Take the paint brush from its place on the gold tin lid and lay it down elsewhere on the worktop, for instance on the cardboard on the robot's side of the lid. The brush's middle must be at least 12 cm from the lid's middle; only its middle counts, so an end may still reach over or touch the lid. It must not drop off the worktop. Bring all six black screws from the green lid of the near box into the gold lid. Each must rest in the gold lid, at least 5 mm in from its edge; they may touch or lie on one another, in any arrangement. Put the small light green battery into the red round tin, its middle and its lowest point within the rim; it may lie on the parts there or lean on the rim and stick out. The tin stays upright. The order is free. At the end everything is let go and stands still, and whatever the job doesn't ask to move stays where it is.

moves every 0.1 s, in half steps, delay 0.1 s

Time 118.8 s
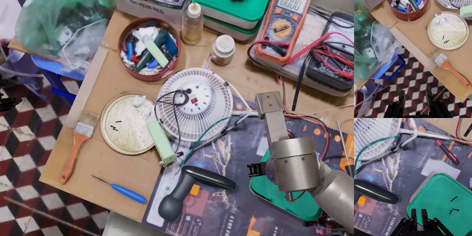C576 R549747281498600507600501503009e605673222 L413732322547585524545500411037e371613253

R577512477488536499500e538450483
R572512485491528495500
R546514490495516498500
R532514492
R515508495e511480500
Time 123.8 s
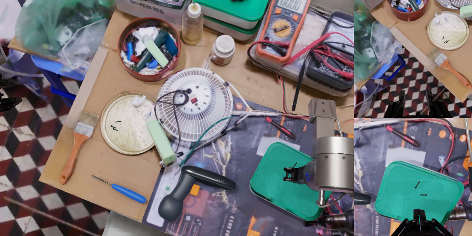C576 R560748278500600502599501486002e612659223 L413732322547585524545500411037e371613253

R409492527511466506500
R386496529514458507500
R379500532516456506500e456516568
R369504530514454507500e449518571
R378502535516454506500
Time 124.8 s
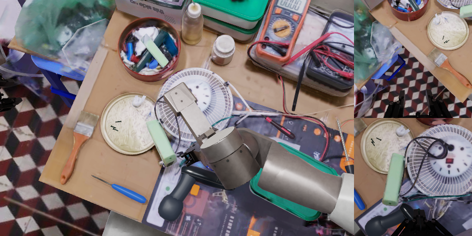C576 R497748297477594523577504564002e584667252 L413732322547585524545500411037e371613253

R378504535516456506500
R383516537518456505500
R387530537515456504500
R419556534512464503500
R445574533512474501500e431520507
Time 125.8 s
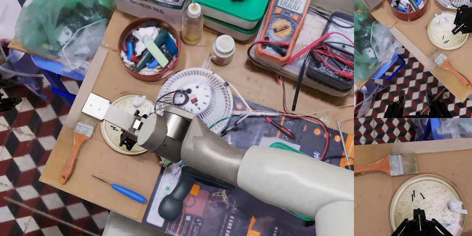C576 R466769310462589524545495589002e556672261 L413732322547585524545500411037e371613253

R498508496e498514490
Re500512491
R500504496
R502504499
hold
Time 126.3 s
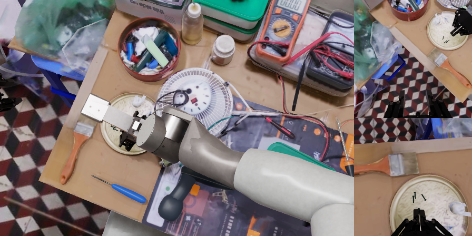C576 R466769309462589524545495589002e555674260 L413732322547585524545500411037e371613253

hold
hold
hold
hold
R500498500500500500540
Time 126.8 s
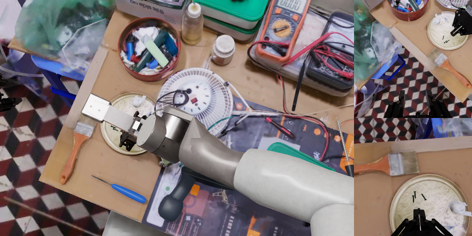C576 R466769309462589524545495589002e556673260 L413732322547585524545500411037e371613253

R500498500500500500540
R503480497500500500531
R508464492500500500511
R519434489501494497500e545486502
R532414484501486493500e555472506
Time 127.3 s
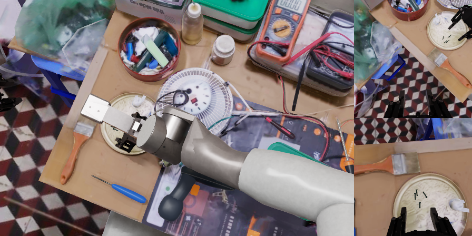C576 R468763306463590523543495590043e561670261 L413732322547585524545500411037e371613253

R559412480500480489500
R591422477500474485500
R617452483501474482500
R628478482501474482500
R633492480499474483500
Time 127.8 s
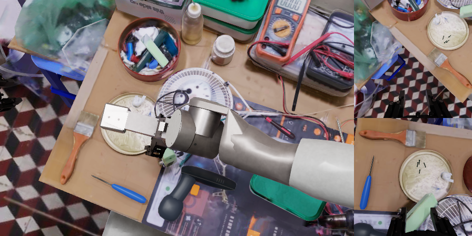C576 R490748299470594513521493597043e578656262 L413732322547585524545500411037e371613253

R633494480499474483500
R634494482501474482500e565440473
R634494477498474481500e562446468
R631496474497476484500
R630496477499476483500
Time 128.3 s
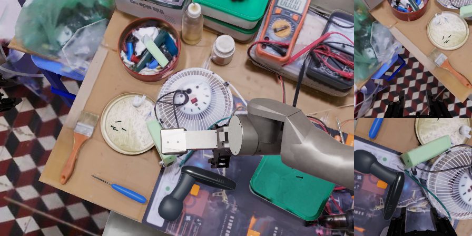C576 R523748292482598505495494600043e594640256 L413732322547585524545500411037e371613253

R632496476498476481500
R630494477499474483500
R618498480500478485500e544478452
R608504478498482486500e543498450
R580512478498486490500
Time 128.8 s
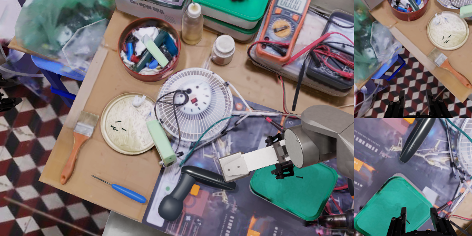C576 R554748287496600501472498596043e605631247 L413732322547585524545500411037e371613253

R567518479498486490500
R546516486498492495500e522518471
R533514492e525530467
R512510492
R502504495
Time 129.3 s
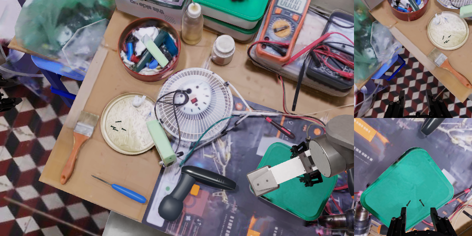C576 R565751283500600500466500594043e610634240 L413732322547585524545500411037e371613253

hold
hold
R501510497
R500520496
R500524496
R500524496e505530491
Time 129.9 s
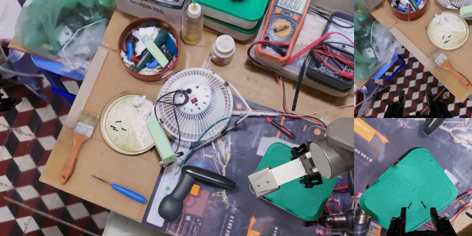C576 R565755283500600500466500594043e610636240 L413732322547585524545500411037e371613253

R501520497e505530487
R498516496
R499510498
R500508500
R498504501
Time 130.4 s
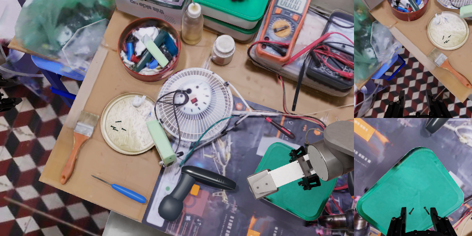C576 R565757283500600500466500594043e610640239 L413732322547585524545500411037e371613253

hold
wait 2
R500502500500498500495
R500504500500498500495
R498504501501500502490
R498502501503500501490
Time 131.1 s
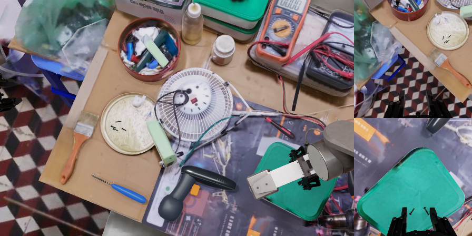C576 R565758282500600499466501594035e610640239 L413732322547585524545500411037e371613253

R498502501503500501490
R500502500500500500490
R500502500500500500490
R500502500500500500490e503512492
R500504500500500500490e503512492
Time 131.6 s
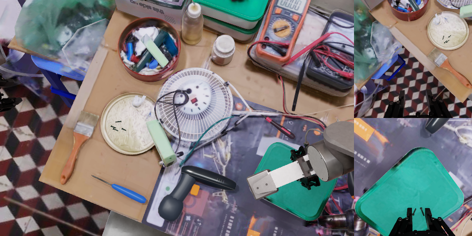C576 R565758283500600500465500594019e610640239 L413732322547585524545500411037e371613253

R499504498500500500491
R500504500500500500492
R500504500500500500494
R500504500500500500495
R501504502500500500495
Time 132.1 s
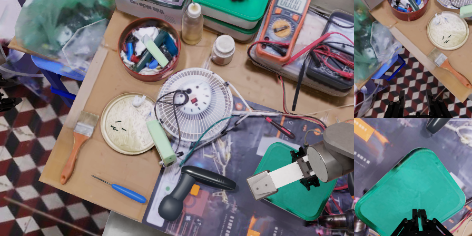C576 R565759282500600500466500594004e610642238 L413732322547585524545500411037e371613253

hold
hold
R500494500
R500484500500500500505
R501466502
R502452505
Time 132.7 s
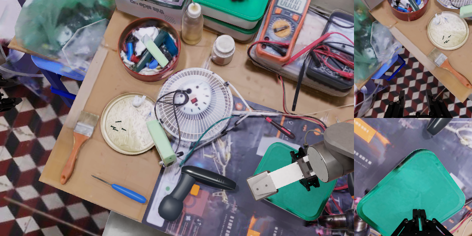C576 R565756282500600499466501594004e611640237 L413732322547585524545500411037e371613253

R501452506
R501456506
R502474505
R502488505e505504491
R501496502e503508492
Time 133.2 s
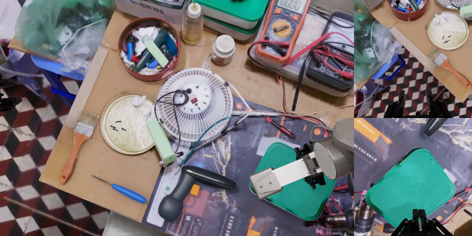C576 R565748283500600500466500594004e613637235 L413732322547585524545500411037e371613253

hold
hold
hold
hold
hold
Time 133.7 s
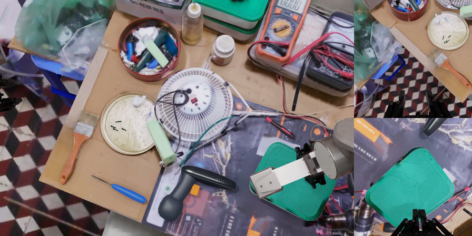C576 R565748283500600500466500594004e613637235 L413732322547585524545500411037e371613253

hold
R485496505501500502500
R468492512502502504500
R433492521504504509500
R407494528506506513500
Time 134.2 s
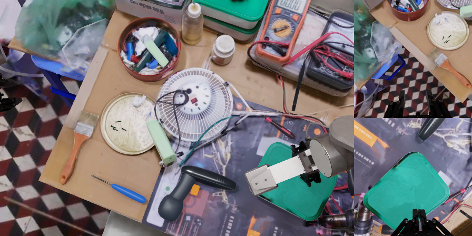C576 R556747286496600502469497595004e610640239 L413732322547585524545500411037e371613253

R386498529507506515500
R377500533507508515500
R370502532507508515500
R370504534507508516500e450560540
R370504532506508517500e446564535
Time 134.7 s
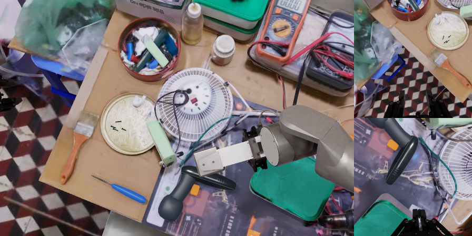C576 R528747294485598509477488597004e600648248 L413732322547585524545500411037e371613253

R371506529506508517500
R369504530506508517500
R371504529505508515500
R370502532507508516500
R370502532507508516500
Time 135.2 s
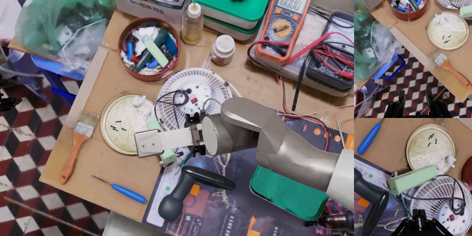C576 R496747303472594517488479597004e583662256 L413732322547585524545500411037e371613253

R375518529505510515500
R379532532505510515500e408566500
R407558526504508514500e417566487
R430576520501506513500
R464578514500504504500
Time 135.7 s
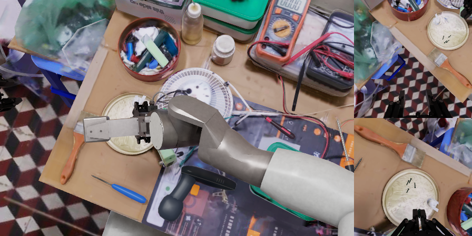C576 R470757312462589524498473596004e564675257 L413732322547585524545500411037e371613253

R481570511
R490552507
R494538505
R496518502
R497506499
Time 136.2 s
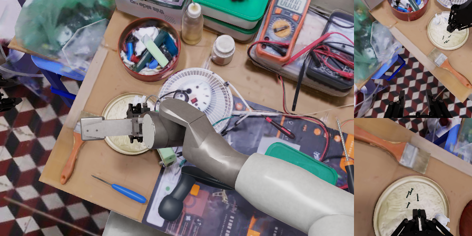C576 R468769313462589524499473596004e555679255 L413732322547585524545500411037e371613253

hold
hold
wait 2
R500500500500500500527
R500498500500500500526
R503480497500500500518
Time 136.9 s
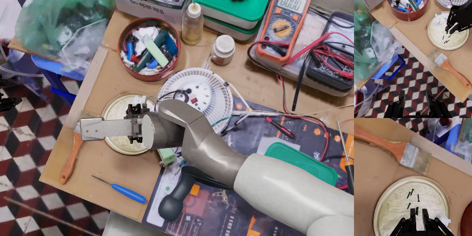C576 R467769313462589524499473596027e557679255 L413732322547585524545500411037e371613253

R506464493
R516430491496508506500
R526406489493518510500
R555398491493526514500
R577402490490532517500
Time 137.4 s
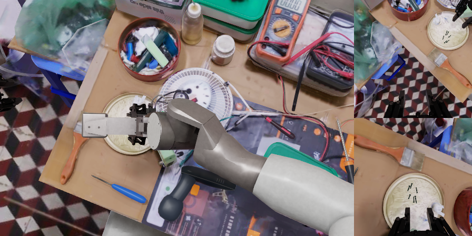C576 R473752309459588525511478597030e568678253 L413732322547585524545500411037e371613253

R596428494489534516500e590514442
R595448497489530516500e579514436
R583468496490524513500
R572474499493520510500
R551482497494516507500
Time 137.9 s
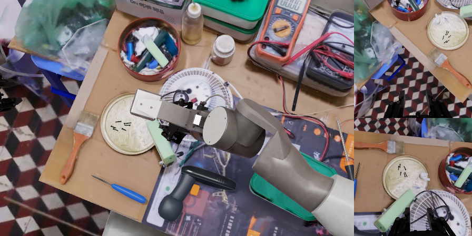C576 R495739308455585528536489593030e586680242 L413732322547585524545500411037e371613253

R538486501495512504500
R517492499497506503500
R506496499
hold
hold
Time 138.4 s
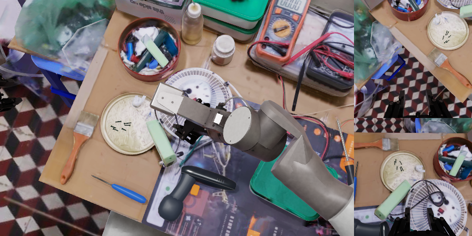C576 R499737308455585528541492591030e590680237 L413732322547585524545500411037e371613253

hold
hold
hold
hold
hold
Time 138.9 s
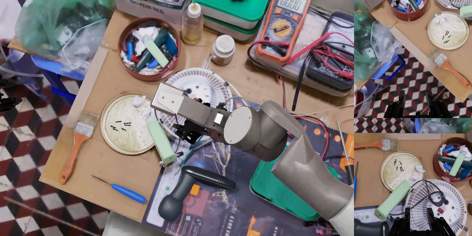C576 R499737308455585528541492591030e590680237 L413732322547585524545500411037e371613253

hold
hold
hold
hold
hold
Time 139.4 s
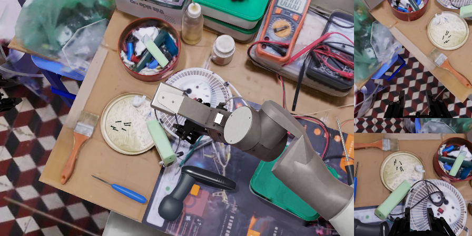C576 R499737308455585528541492591030e590680237 L413732322547585524545500411037e371613253

hold
hold
hold
hold
hold
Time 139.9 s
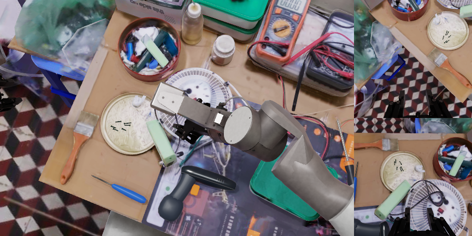C576 R499737308455585528541492591030e590680237 L413732322547585524545500411037e371613253

done
